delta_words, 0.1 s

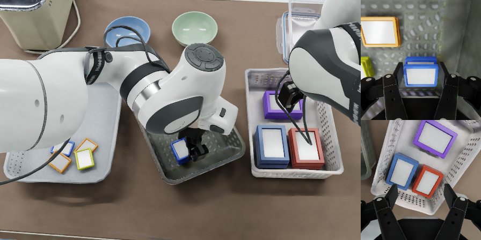R 269 688 423, 1 100 0, 91 0 40, 77. L 10 822 377, -8 100 -3, 40 0 -92, 57. Camera 858, -1 88 48, 100 1 0

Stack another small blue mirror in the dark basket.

R right 0 tipaway 0 L right 2 down 7 away 2 tipaway 0 close 15
